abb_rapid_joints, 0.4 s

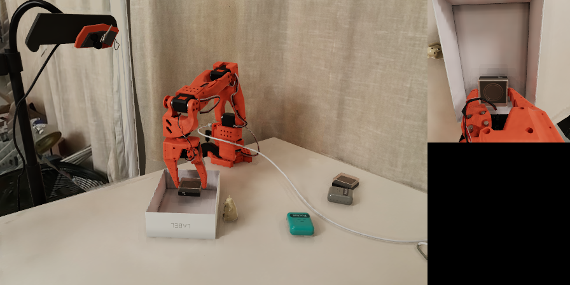R joints 62 13 1 74 118, 104 -189 39, 1 -2 -100, -61 -80 1, 42. Camera 664 -474 364, -79 49 -36, 53 85 0
MoveAbsJ [62.4,13.0,1.4,74.4,117.9], vmax, fine, tool0;
g_MoveTo 42.5;

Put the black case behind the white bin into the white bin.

MoveAbsJ [63.0,16.3,5.5,68.6,118.0], vmax, fine, tool0;
g_MoveTo 32.4;
